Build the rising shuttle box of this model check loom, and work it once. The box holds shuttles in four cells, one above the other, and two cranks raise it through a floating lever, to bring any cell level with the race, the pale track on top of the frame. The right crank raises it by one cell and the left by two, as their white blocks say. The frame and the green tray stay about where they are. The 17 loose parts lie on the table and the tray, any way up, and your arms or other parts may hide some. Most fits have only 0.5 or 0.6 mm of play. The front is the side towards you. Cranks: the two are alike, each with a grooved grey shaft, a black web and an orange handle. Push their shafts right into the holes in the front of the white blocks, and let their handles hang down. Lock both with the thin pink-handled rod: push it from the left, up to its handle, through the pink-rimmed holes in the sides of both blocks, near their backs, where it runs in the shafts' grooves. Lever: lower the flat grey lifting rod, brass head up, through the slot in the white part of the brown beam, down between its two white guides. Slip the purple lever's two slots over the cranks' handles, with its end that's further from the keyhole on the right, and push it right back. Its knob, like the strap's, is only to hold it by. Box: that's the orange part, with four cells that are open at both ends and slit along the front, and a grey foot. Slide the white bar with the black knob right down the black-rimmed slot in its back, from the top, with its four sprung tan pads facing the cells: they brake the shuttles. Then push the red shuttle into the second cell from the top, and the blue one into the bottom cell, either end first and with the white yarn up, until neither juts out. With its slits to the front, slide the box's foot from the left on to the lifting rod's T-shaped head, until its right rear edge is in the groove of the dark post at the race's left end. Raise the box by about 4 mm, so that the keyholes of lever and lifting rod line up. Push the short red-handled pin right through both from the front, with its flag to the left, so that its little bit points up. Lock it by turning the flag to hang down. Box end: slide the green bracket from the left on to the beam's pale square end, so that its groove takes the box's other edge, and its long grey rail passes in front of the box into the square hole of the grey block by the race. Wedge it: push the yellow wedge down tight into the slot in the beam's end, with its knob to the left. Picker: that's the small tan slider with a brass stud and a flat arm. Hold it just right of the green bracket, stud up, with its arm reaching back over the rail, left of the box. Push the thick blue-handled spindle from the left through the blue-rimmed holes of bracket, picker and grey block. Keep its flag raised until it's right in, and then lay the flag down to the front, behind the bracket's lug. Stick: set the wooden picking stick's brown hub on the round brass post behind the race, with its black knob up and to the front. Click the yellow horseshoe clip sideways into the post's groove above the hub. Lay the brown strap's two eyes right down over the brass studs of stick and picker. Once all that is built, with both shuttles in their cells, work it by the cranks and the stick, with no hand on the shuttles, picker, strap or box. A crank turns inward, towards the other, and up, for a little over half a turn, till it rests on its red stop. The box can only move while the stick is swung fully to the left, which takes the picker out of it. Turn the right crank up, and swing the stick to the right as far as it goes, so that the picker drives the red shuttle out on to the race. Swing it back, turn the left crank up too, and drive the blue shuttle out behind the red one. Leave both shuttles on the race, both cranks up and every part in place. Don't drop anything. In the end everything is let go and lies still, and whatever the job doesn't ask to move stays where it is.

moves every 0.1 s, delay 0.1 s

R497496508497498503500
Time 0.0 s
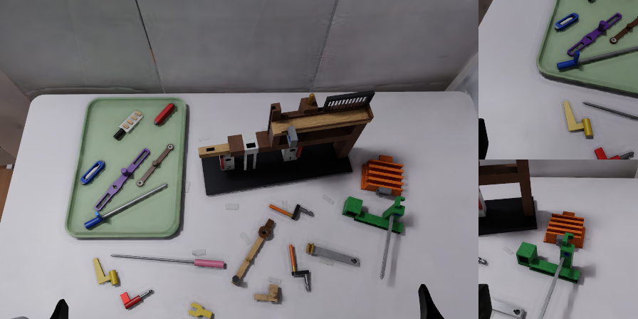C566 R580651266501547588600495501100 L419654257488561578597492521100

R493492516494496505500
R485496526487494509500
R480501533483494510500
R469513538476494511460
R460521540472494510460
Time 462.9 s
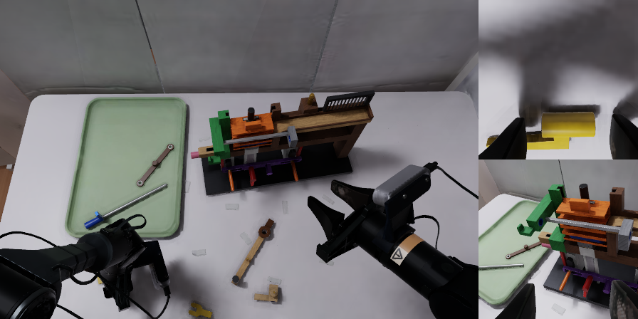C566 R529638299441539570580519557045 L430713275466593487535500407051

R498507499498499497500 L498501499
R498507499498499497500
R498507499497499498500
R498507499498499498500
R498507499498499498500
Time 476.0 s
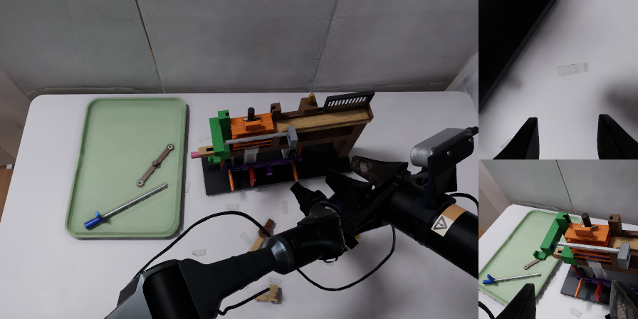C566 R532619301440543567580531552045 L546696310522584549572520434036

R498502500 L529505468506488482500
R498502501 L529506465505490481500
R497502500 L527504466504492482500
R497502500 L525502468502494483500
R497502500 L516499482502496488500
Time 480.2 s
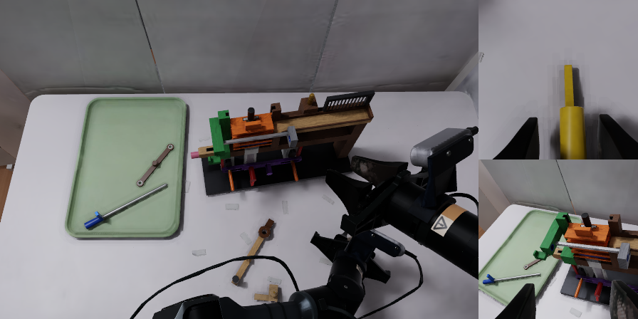C566 R532619301440543567580531552045 L562708297535571561586500450036

R498502501 L501499499
R497502500
R497502500
R497502500
R498502500
R497502500 L500500499500500500465
R497502500 L500500499500500500465
R497502500 L500501499500500500481
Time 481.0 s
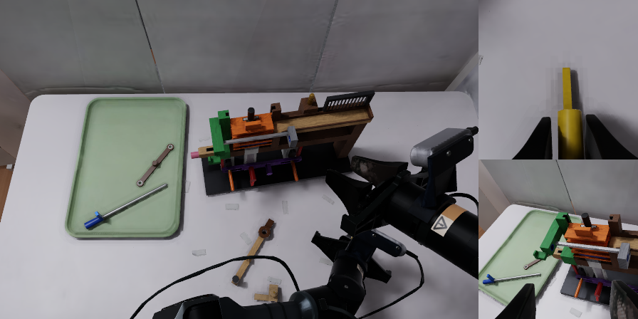C566 R532619301440543567580531552045 L562707297536571561586500449017

R497502500 L500501499500500500488
R497502500 L500501499500500500488
R497502500 L500501499500500500488
R498502500 L496481504499497499490
R497502500 L492462508498495498490
R498501500 L477454519492487495490
R498501501 L462453530486479493490
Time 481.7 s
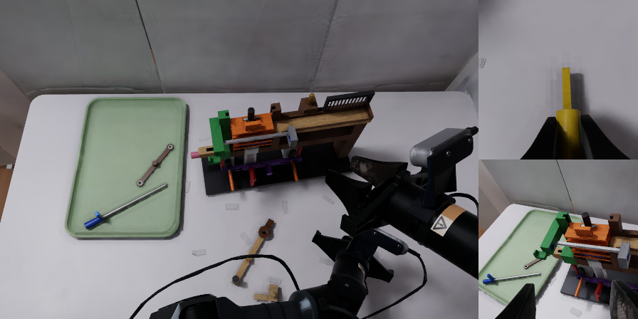C566 R532619301440544567580531552045 L562702297536571560587498451013

R498501501 L450461537482473491490
R498502501 L444469536480471491490
R498502500 L444472529479471490490
R498502500 L445472523478472488490
R499502500 L448470515478472486490
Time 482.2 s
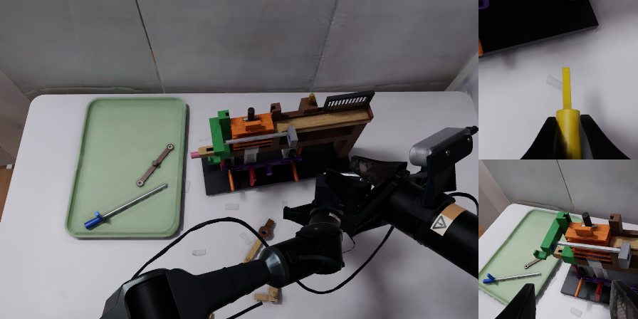C566 R532619301440544567580531552045 L543685311526580554597477488013

R498501500 L449468511478473485490
R498501500 L450467506478473484490
R499501500 L451466503477474484490
R499501500 L452459504479474482490
R498501501 L452453505481475480490
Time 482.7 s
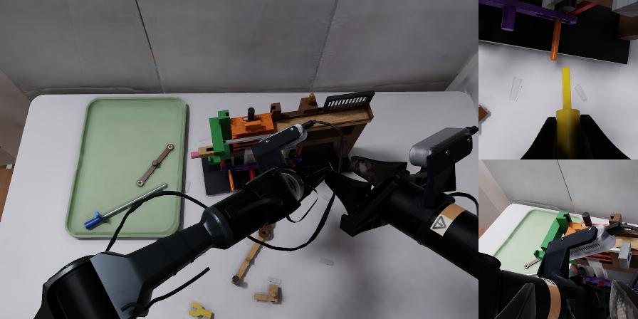C566 R532619301440544567580531552045 L523670317528587540585458532013

R498502500 L452445510486477479490
R499501500 L453440513490478480490
R499501501 L454439517496481482490
R498501501 L455439520501483485490
R498501500 L456437522507485487490
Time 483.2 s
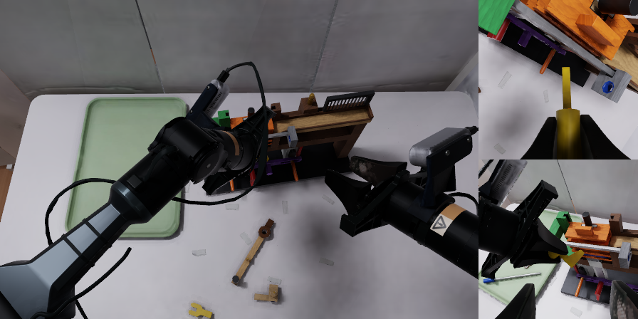C566 R532619301440544567580531552045 L503647323539583540557444560013

R498501500 L456435523510486489490
L453435522512487491490
L451436520512487493490
L448437515513487494490
L446438511513486495490
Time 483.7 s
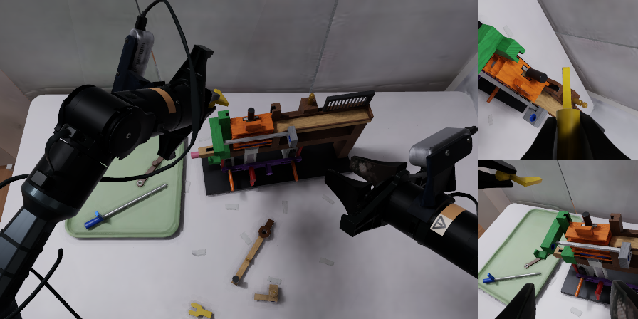C566 R532619301440544567580531552045 L485620333540569560536428559013

L441444508511485494490
L436450507508483492490
L453492509493487489490
L474530510480491485490
L499562508470497483490
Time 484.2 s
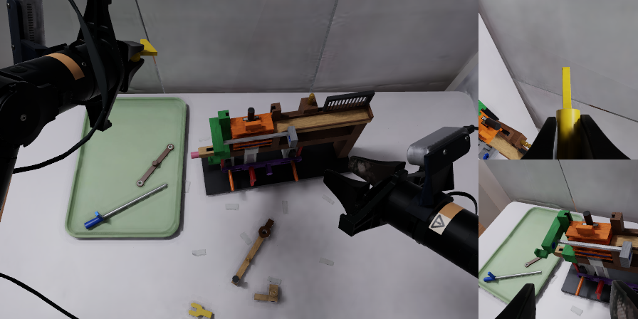C566 R532619301440544566580531552045 L461603338532560574517420557013

L515579506466500483490
L520582501464501483490
L519578497465500482490
L518570493466498481490
L516565492467497480490
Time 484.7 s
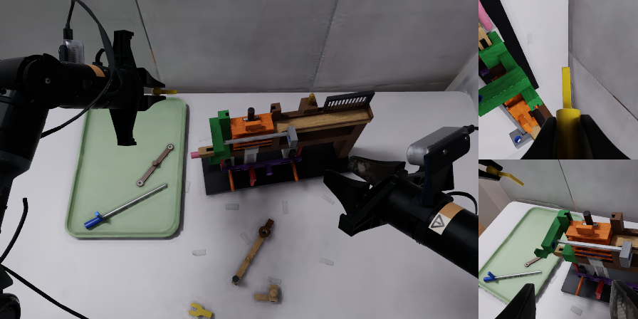C566 R532619301440545566580531552045 L465633340547577543500451587013

L517557491469496480490
L517551490470496480490
L518543491475496482490
L519536492479496485490
L520526495486497490490
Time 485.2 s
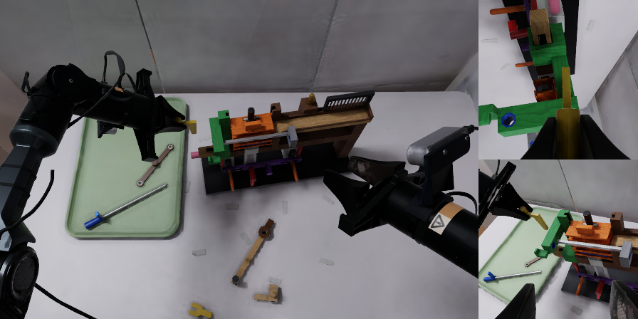C566 R532619301440545566580531552045 L471658338566573516486491599013

L520519497492498494490
L515510498496499497490
L509505498498499498490
L504502499498499498490
L503501499498498498490
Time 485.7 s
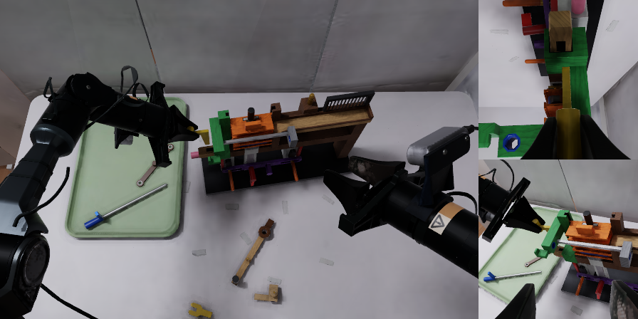C566 R532619301440545566580531552045 L476662338568572512486497599013

L503501498498499498490
L503501498498499498490
L503501498498499498490
L503501498498499498490
L503501498
L502501499
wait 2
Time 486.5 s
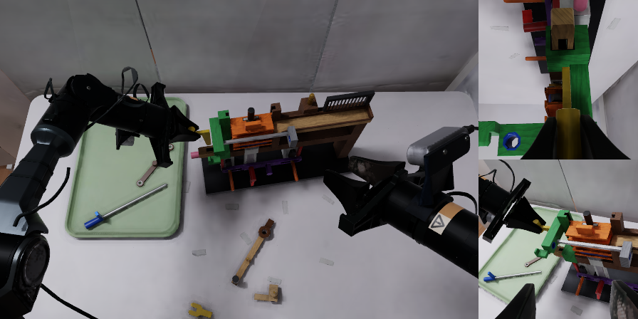C566 R532619301440545566580531552045 L476662338569571512485498599013

hold
L500504499
L500507499
L500509500
L500509501
L499508501
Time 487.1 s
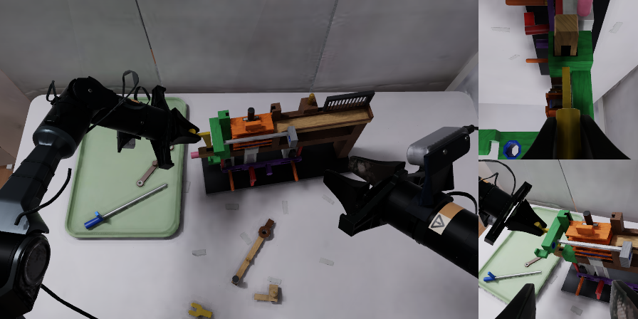C566 R532619301440545566580531552045 L476665337570571512484500599013

L499508501
L499505501
L499503501
hold
hold
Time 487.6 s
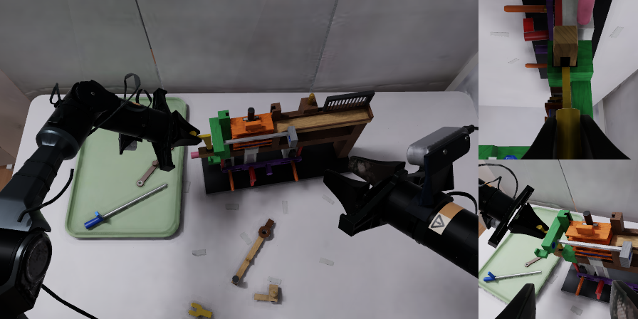C566 R532619301440545566580531552045 L476667338570571511484500599013

hold
L498496501
L497491502
L498492502
L499493502
L499498500
L499502499
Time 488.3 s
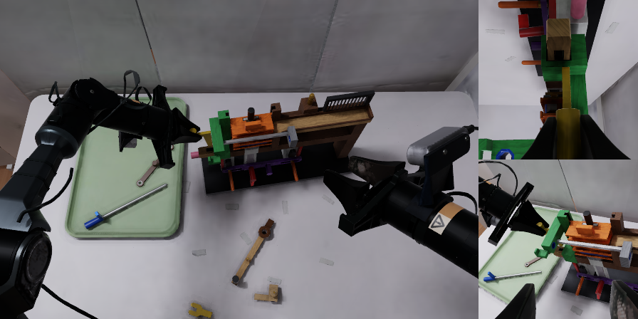C566 R532619301440545566580531552045 L476665339570570513484498599013

L499505499
L499506499
L499505499
L499503499
hold
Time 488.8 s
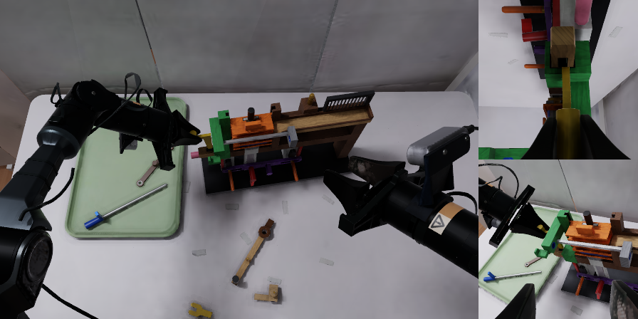C566 R532619301440545566580531552045 L476667338570571511484499599013

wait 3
L499501501
L498503501
L499505501
L499506501
L500504500
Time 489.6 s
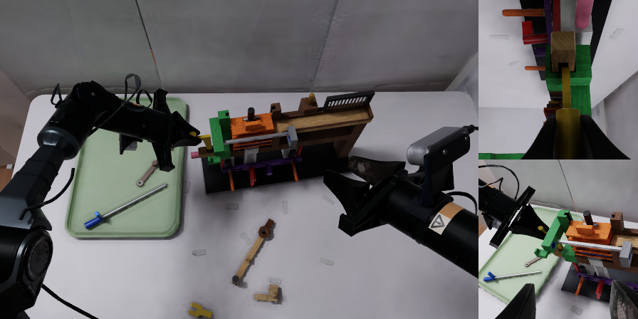C566 R532619301440545566580531552045 L476668338570571511485499599013

L500503500
L500503498
L500503497
L500504496
L499504495
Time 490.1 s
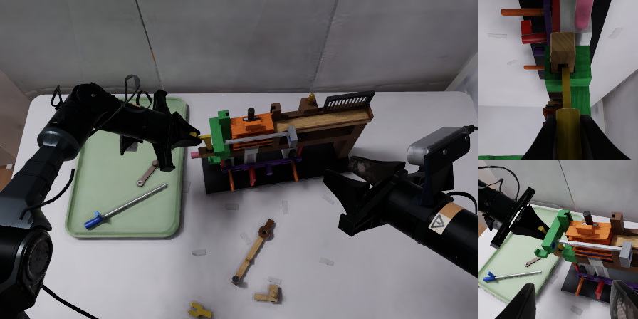C566 R532619301440545566580531552045 L476668338571570512484499599013

L499504494
L500504493
L500505492
L500505492
L500507498
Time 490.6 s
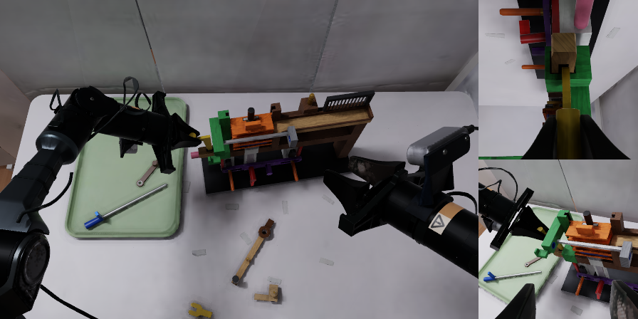C566 R532619301440545566580531552045 L476668338571569514482498598013

L499510504
L499509503
L499509502
L499509500
L499509500
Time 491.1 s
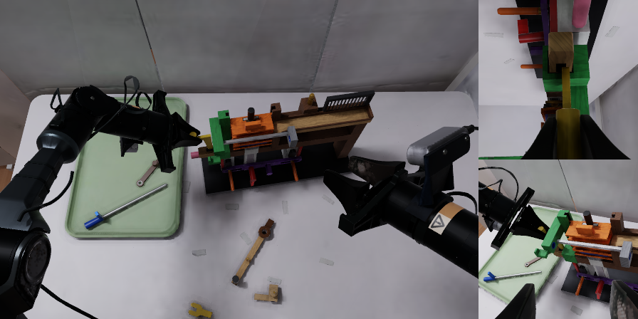C566 R532619301440545566580531552045 L476668338571569514483498599013

L498509500
L498509500
L499509500
L499509500
L498509500
L498509499
L498509499
L498509499
L499509499
L499501498
L498493498
L498495497
L498497496
L499498494
L499500492
L499501491
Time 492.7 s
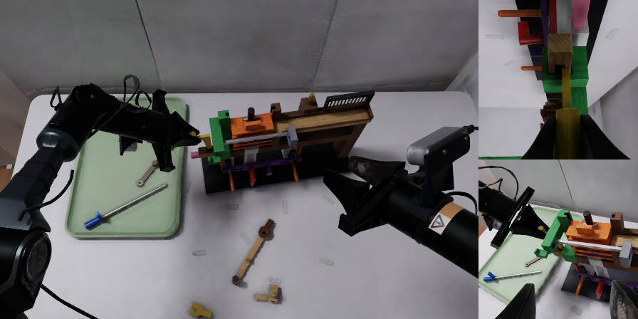C566 R532619301440545566580531552045 L476668338570570513483498599013

L498501492
L498502492
L499501492
L499501491
L499501490
